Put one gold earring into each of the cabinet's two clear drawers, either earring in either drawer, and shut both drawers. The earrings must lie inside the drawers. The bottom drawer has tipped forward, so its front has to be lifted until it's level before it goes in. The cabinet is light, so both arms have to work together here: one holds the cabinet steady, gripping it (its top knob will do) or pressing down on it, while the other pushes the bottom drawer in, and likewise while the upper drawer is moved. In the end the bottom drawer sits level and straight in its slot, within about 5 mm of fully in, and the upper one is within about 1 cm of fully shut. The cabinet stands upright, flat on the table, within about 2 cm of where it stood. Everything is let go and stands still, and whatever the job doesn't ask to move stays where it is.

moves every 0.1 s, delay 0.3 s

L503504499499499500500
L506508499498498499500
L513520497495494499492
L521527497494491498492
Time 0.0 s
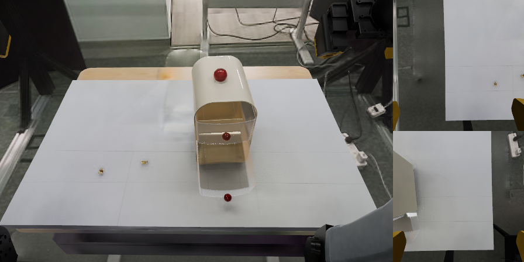C547 R566563353502589546600499498093 L409561355500588548600500499093

L525531496493488498486
L523529496494485498490
L521527496495483498494
L513517498498485499500
L514519498497485499489
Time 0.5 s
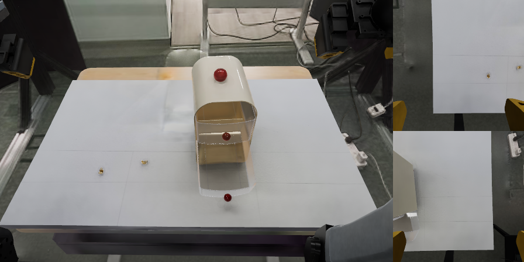C547 R566563353502589546600499498093 L418574354501594535600498504076

L516522498496485499490
L522531497493485498495
L517526498494486499500
L515529499493486499490
L515532499493485499490
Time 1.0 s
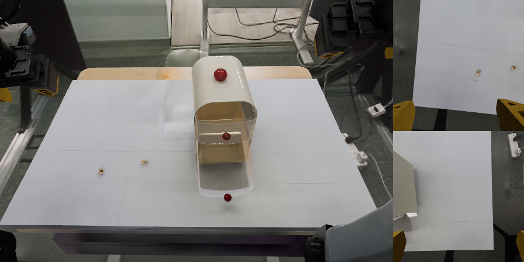C547 R566563353502589546600499498093 L426585351499596527598496517066

L518538498492485499495
L515531498493488500500
L513531499494488499491
L513533499494488499491
L514540498492487498495
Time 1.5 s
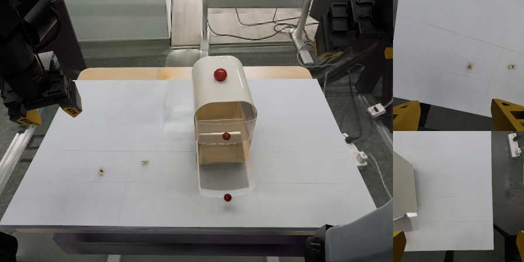C547 R566563353502589546600499498093 L433598350498599515595497531057

L513534497493489498500
L513530498494490498491
L513524498495492498491
L512523497495493498495
L510521495494494498500
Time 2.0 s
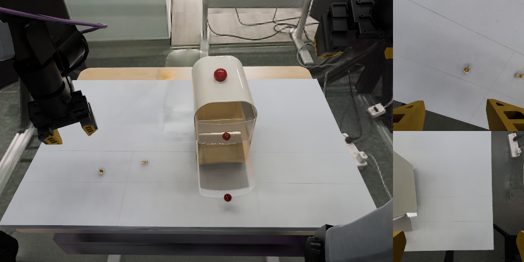C547 R566563353502589546600499498093 L437611350497600508590499543044

L509518495495494498500
L508515494495495498500
L507513494495496499500
L506513493495497499500
L506512493495497499500
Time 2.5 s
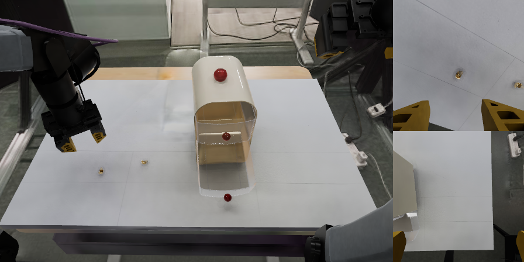C547 R566563353502589546600499498093 L440617351499600505587498548040

L506513492494497499500
L505511492494498500500
L504508492495498500500
L503506491496499500500
L502504491496499500500
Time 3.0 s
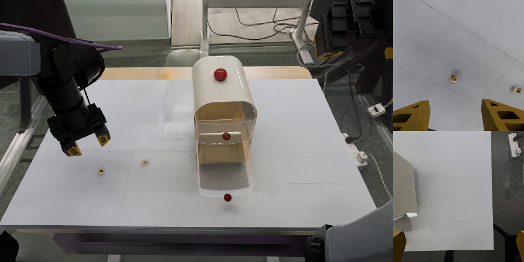C547 R566563353502589546600499498093 L441621351500600503586498551040

L502504491496499500500
L502503492496499500500
L501503492496500500500
L500502493496500501500
L499502494497500501500
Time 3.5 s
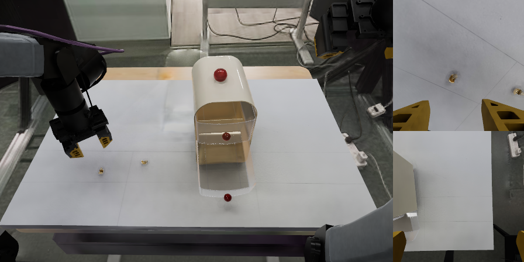C547 R566563353502589546600499498093 L442622351501600503586498552040

L499501494497500501500
L498500495
L498500496
L499500498
hold
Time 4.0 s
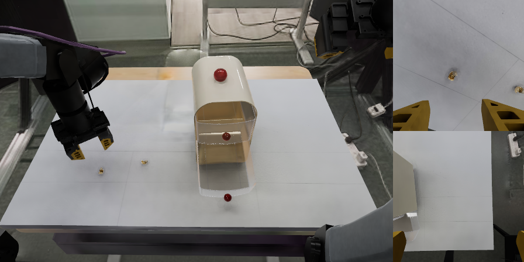C547 R566563353502589546600499498093 L442622350501600500585499552040

hold
hold
hold
L500508500501501500500
L501516499500502500500
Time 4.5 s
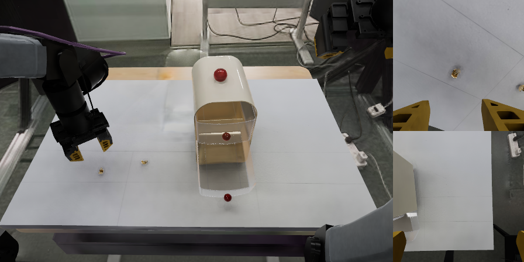C547 R566563353502589546600499498093 L442622349500600499585500552040

L501523499501503500494
L503523504503504499494
L504520508505505498500
L505516511506505498500
L506513511506505498500
L505511511506504498500
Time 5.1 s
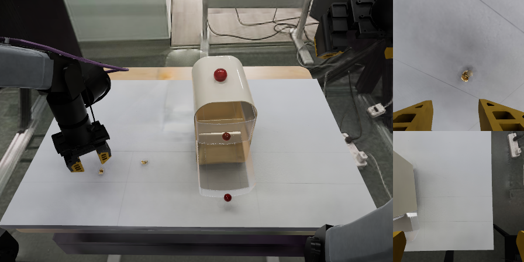C547 R566563353502589546600499498093 L441630345498600494586504551035

L505510510505504498500
L504509509505504498500
L504509509504504498500
L504508508504504498500
L504506509504503499500
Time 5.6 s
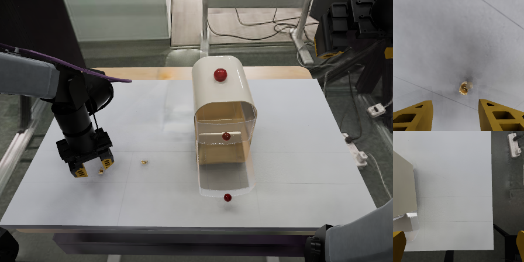C547 R566563353502589546600499498093 L441634345499600496587503549035

L504503508504503499500
L504501508504503499500
L503501508504502499500
L503501508504502499500
L503501508504502498500
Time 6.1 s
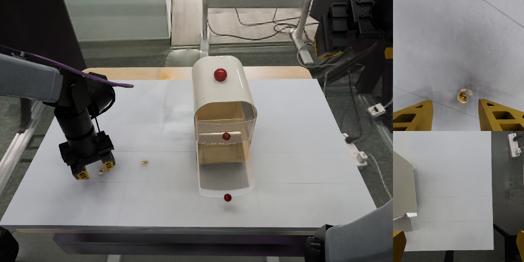C547 R566563353502589546600499498093 L442636345499600496588503548035

L502501506503502499500
L501500504502502499500
L500500503
L500500501
hold
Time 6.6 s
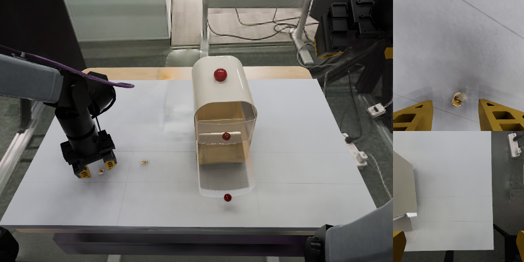C547 R566563353502589546600499498093 L442637347500600499589501546035

hold
hold
L499505501
L499511502
L499513502500499500495
L499512501500499500495
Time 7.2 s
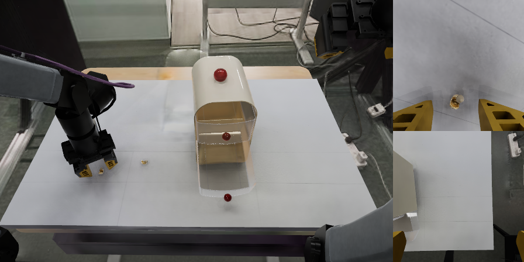C547 R566563353502589546600499498093 L442637347500600499589500545035

L499508501501499500493
L499508500500499500495
L499507500500499500471
L498507500500499500473
L498507499499499501489
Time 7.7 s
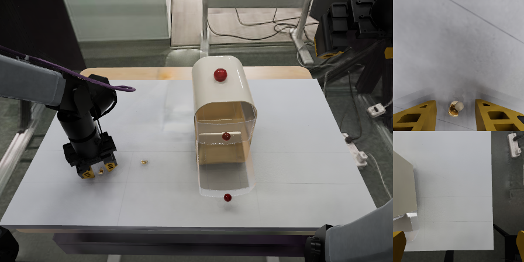C547 R566563353502589546600499498093 L443639347501600499589500545027

L498507499499499501489
L498507499499499500489
L499501499
L499496499
L499490499
L499483500
L499475500
L499467500
L500468503
L500473504
L499480502
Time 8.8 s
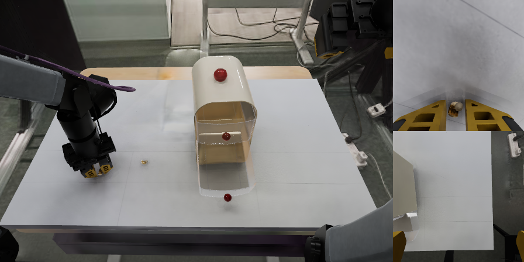C547 R566563353502589546600499498093 L442636347500600497589501545011

L499483502
L500485503
L501490503
L500496500
hold
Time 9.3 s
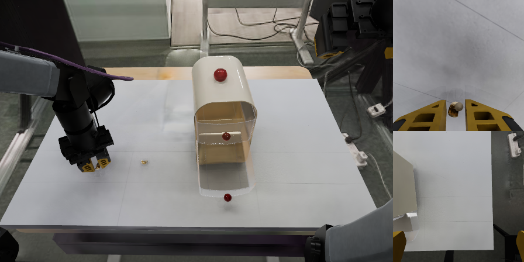C547 R566563353502589546600499498093 L443631348500600499589500545012

hold
hold
hold
hold
hold
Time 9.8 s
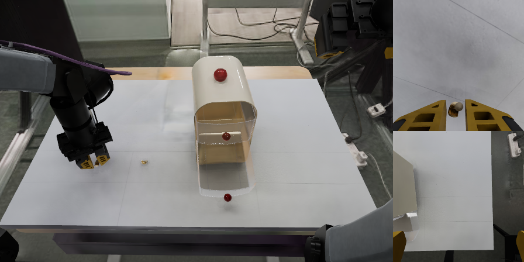C547 R566563353502589546600499498093 L442630347500600499589500545011

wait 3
L500501501501515500490
L500501501501530500490
L500501501501551500490
L500501501501566500490
L500501501501577500490
L501501501501582500490
L501501501501585500490
L500501502501586500490
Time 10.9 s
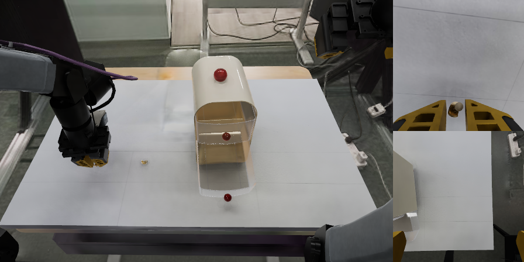C547 R566563353502589546600499498093 L443630347500600499600500493011

L500501502501584500490
L500501502501582500490
L503499499502567501490
L506497497504554501490
L514492490506543501490
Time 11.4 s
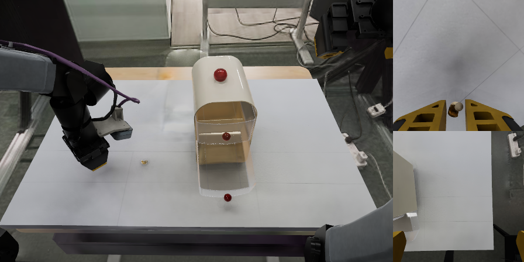C547 R566563353502589546600499498093 L443630347500600499549499413011

L521488482507538502490
L526487475506533503490
L527488471505529504490
L517493474502521505490
L516494473501519507490
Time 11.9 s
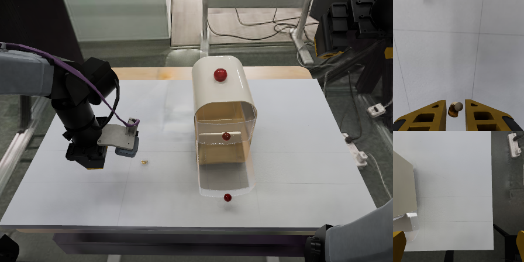C547 R566563353502589546600499498093 L450625344502600507495507400011

L518493474502520508490
L516494478502517507490
L522491484503518506490
L527488491505519505490
L525490494505517505490
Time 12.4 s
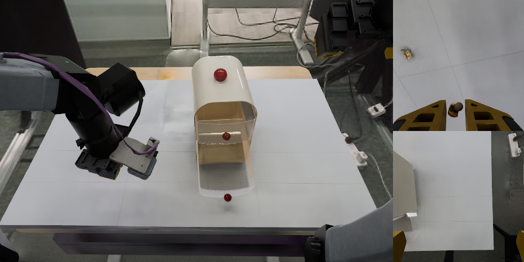C547 R566563353502589546600499498093 L461621334502599510467510406011

L528495496504517506490
L529501498504518509490
L527502499503517508490
L530502500504518508490
L532501501505520509490
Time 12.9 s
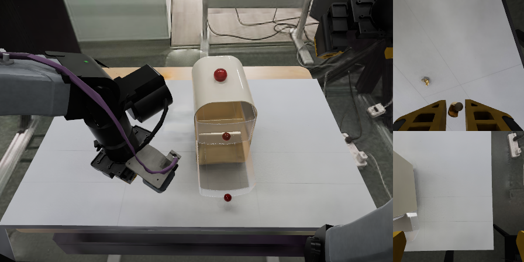C547 R566563353502589546600499498093 L473616331503599516448515416011

L529502501504518508490
L531503500504519509490
L532502500505520510490
L529503500505518509490
L531504499505519510490
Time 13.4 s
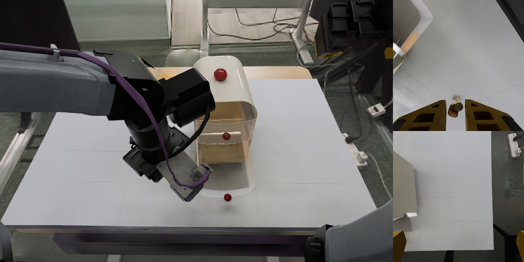C547 R566563353502589546600499498093 L487614331503598520430517430011

L531504500505520511490
L528505501505518511490
L529509501505521512490
L529513503506523513490
L530523507505526514490
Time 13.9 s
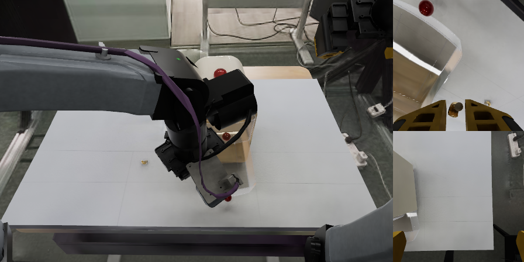C547 R566563353502589546600499498093 L503612331504597526416517449011

L527531510504527514490
L514528508502521513490
L509529509502520511490
L508527510502518509490
L508528512503518507490
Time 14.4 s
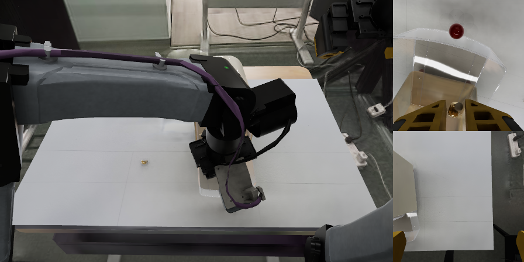C547 R566563353502589546600499498093 L514617333501596528404509473011

L508528511503514506490
L506526510503510505490
L502526510502506505490
L500527510502503505490
L498527510501502504490
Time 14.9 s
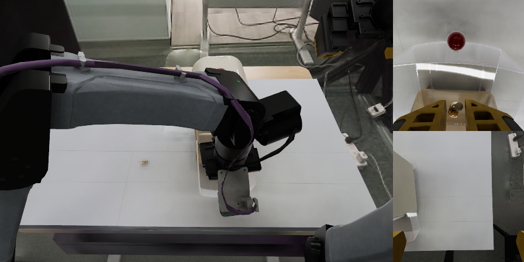C547 R566563353502589546600499498093 L517622335501596529400504491011

L497527509501501504490
L497528508501501504490
L495530506501501505490
L494529505501501506490
L493526504501501506490
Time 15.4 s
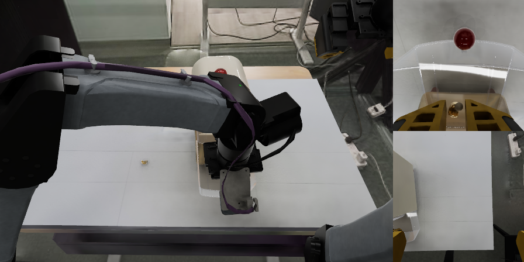C547 R566563353502589546600499498093 L518624337503595530400505493011

L493523504501501505490
L493522504501501505490
L492521504501501506490
L493520504501500505490
L493518503500500505490
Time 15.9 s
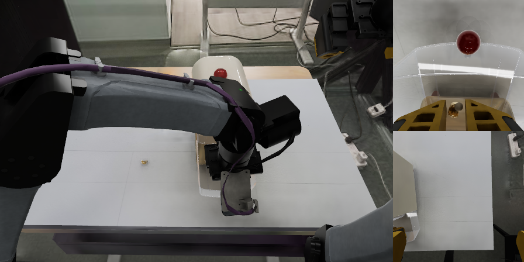C547 R566563353502589546600499498093 L518626337503595530400505494011

L495513502500500504490
L498505502
hold
hold
hold
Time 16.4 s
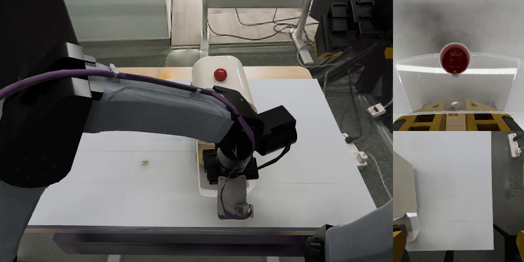C547 R566563353502589546600499498093 L516632338498595530400500494011

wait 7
L501499499500500499514
L501499500500500499510
L501498500500500499508
L501498499
L501493498
L501489497
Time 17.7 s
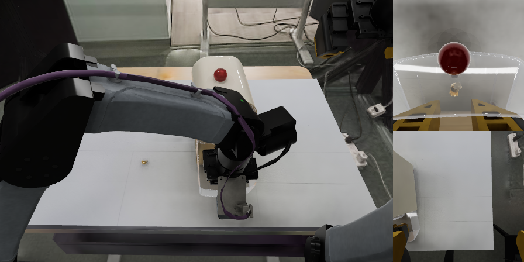C547 R566563353502589546600499498093 L516631338498595530400500494021

L500477493
L500464489
L498452484498497498500
L496441481496494496500
L496450481496495496500
L489457477491492494500
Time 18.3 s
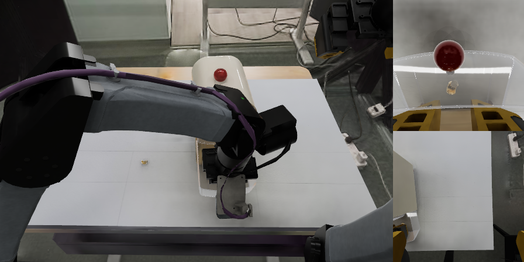C547 R566563353502589546600499498093 L516629338496595530400498494021

L483466475486488493500
L478468473482484491500
L475468472481482490500
L472468476480480490500
L473469479479479489500
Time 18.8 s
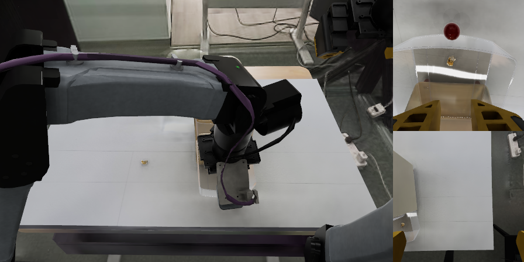C547 R566563353502589546600499498093 L514615333501597523401504484021

L477466485480479488505
L479463490481479486505
L481458495483480485508
L483456497483480484506
R496503499 L484454498484480483508
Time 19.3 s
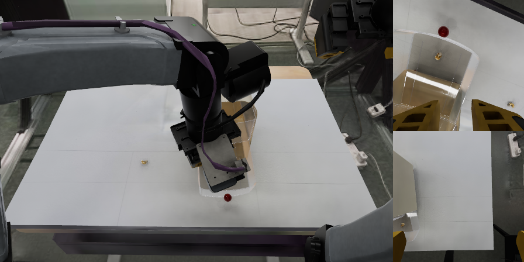C547 R566563353502589546600499498093 L505604332511599506410513459025

R493506498499501500500 L487452499484480482505
R483516495497502499495 L490448500485481480508
R474522493497503499495 L491445500486481479506
R470525490498504498491 L494451500487483481507
R473523489500506497493 L498457500487485483505
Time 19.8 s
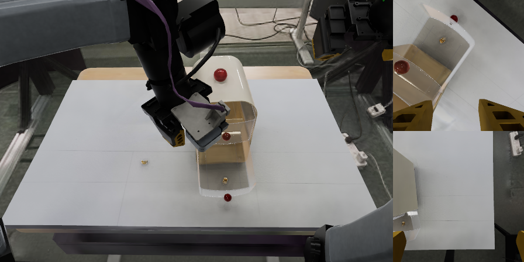C547 R564565353501590543600499499091 L498592338527596496427518434037

R475522490501508497500 L502462500488487484500
R486513494503508498500 L503471496490491487500
R487515493503509497493 L506477501490492488500
R485517491504509496493 L510480507489491488500
R479524486504507495500 L513481515488490487500
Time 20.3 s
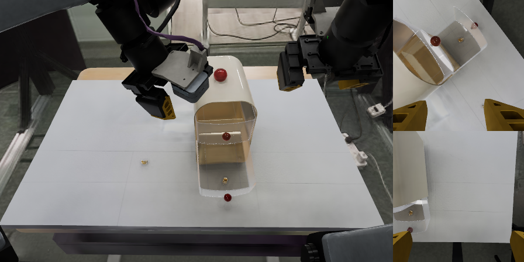C547 R550577347503593536600496502082 L495581344543590494445521419045

R486517490504507497500 L512488511489492489500
R490517490506509497493 L514494512487492490507
R489518489508509496493 L516493515487491488507
R485524483508507495500 L519490522486489487500
R486526481510507496493 L519490526485488486500
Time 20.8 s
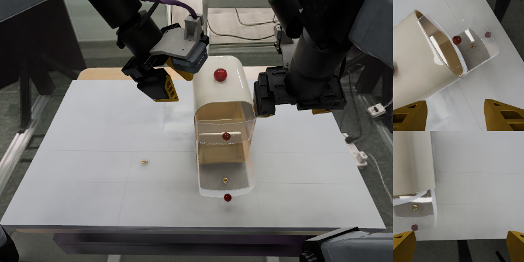C547 R542586343508593536600492498072 L496578350551586492456518412048

R490526482512508497493 L521489528486488485500
R493524484513508498500 L520488524487489485500
R493523486515508498493 L522489524487489485506
R492525486518507499493 L525489525488489484506
R495520490517506500500 L523490521490491486500
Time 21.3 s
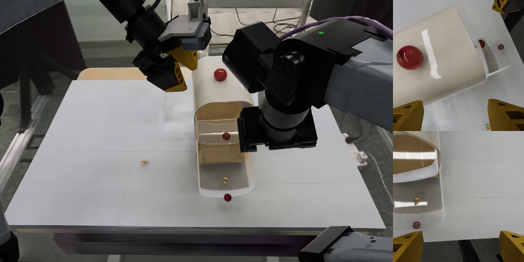C547 R534599332513590541599486500062 L499579361560579489472508404051

R492518493520505502494 L527496514492494488500
R487517497524503504494 L531500509494496489500
R482518496527498505492 L536505503497498490500
R481516497529497508494 L538511499498499491500
R482512500529498511492 L533509494497501493500
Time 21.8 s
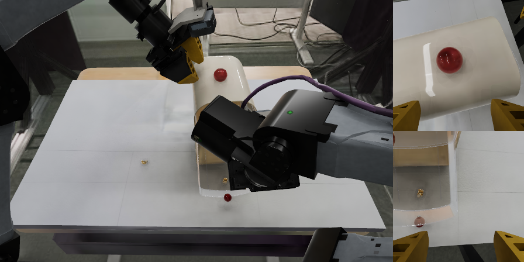C547 R528610325513582555599483501050 L504581369567573489485499401056

R482510500529498514495 L525504494498502494500
R486515502527500513500 L517500496498501495500
R490518503525501513500 L514500497498501495500
R494511505520503511500 L513500496497502495500
R495508507517503511500 L512501495497502496500
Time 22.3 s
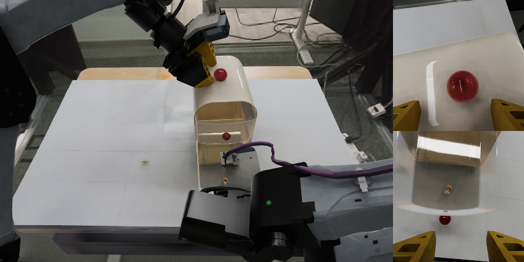C547 R520620320498564577599490510040 L510584370570571491487500401056

R494506509515503512500 L511501494497502496500
R497508508513503508500 L508500495498502497500
R498506510511502506500 L505500497
R497501512509501505500
R499500513508501504500
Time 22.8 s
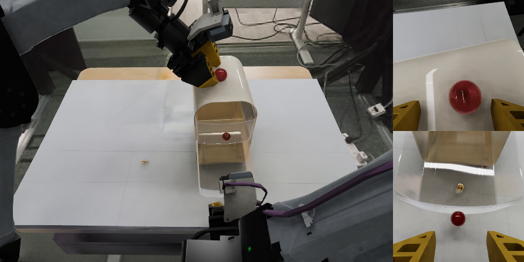C547 R518629321496552586600495508040 L513584369572568490486499401056

R501498511507501500500
R502498510506500498500
R504498510505500497500
R506500512505500496500
R505501511504500496500
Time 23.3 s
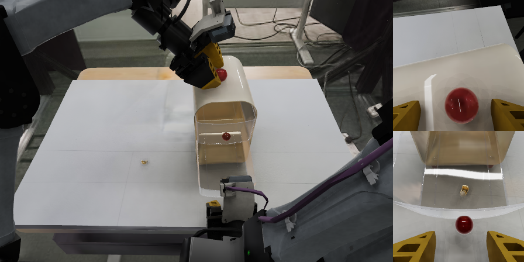C547 R516631324492548587600503507040 L514584369573568488485499401056

R504500508504500497500
R503500505503499497500
R505500503503499497500
R506500502502500496500
R507500502502501496500
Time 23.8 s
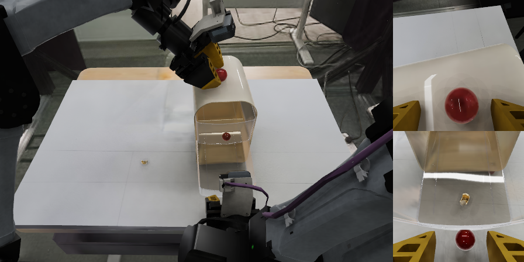C547 R516631327492546589600503508040 L514584369573568488485499401056

R507500502502501496500
R507500502502501496500
R506500502502501497500
R505500501
R503499501
